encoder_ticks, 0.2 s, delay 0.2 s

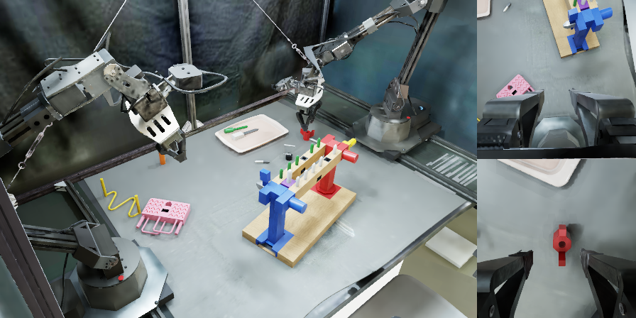R joints -42 -10 46 0 50 25, 163 -274 60, 2 2 -100, 40 -91 -1, 46. L joints -6 -51 28 1 85 -1, -11 296 304, -3 -46 -89, -100 9 -1, 29. Camera -573 586 755, 63 -49 -60, -62 -79 0
1575,1937,2572,2052,2622,2336,46,1983,1473,2364,2054,3017,2039,29

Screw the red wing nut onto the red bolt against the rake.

1564,1954,2572,2043,2623,2337,46,1982,1474,2364,2055,3017,2038,29
